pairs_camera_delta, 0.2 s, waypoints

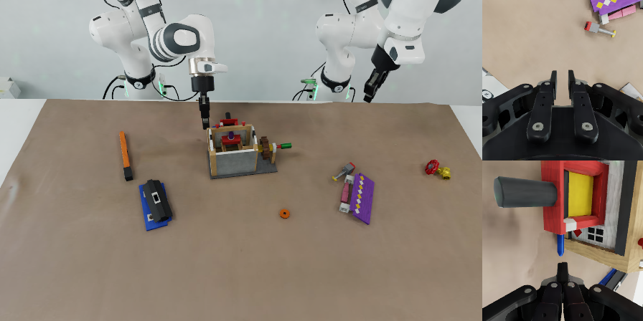R -119 -118 1062, 5 98 20, 11 20 -97, 1. L 373 -187 909, -3 60 80, -63 61 -48, 17. Camera 853, 3 -60 -80

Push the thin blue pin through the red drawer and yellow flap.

R: position x=+0 y=+2 z=+2 rotation rx=+0.2 ry=-0.3 rz=+0.1 grip=-1 | L: position x=+0 y=+0 z=+0 grip=+1
